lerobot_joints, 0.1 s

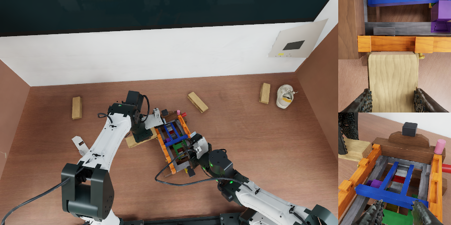R joints 35 72 19 33 -1 0, 298 -42 158, 77 54 -34, 58 -82 0, 26. L joints -14 107 86 -60 12 54, 362 123 135, 9 -24 -97, -94 -35 0, 38. Camera 57 43 865, 48 -3 -88, -7 -100 -1
{"right_j1.pos": 34.7, "right_j2.pos": 71.7, "right_j3.pos": 18.8, "right_j4.pos": 33.2, "right_j5.pos": -1.0, "right_j6.pos": 0.1, "right_grip.pos": 29, "left_j1.pos": -14.2, "left_j2.pos": 107.4, "left_j3.pos": 85.7, "left_j4.pos": -60.5, "left_j5.pos": 11.8, "left_j6.pos": 54.5, "left_grip.pos": 42}

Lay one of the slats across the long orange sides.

{"right_j1.pos": 34.7, "right_j2.pos": 71.7, "right_j3.pos": 18.8, "right_j4.pos": 33.2, "right_j5.pos": -1.0, "right_j6.pos": 0.1, "right_grip.pos": 29, "left_j1.pos": -15.0, "left_j2.pos": 107.4, "left_j3.pos": 85.7, "left_j4.pos": -59.6, "left_j5.pos": 12.5, "left_j6.pos": 53.6, "left_grip.pos": 0}
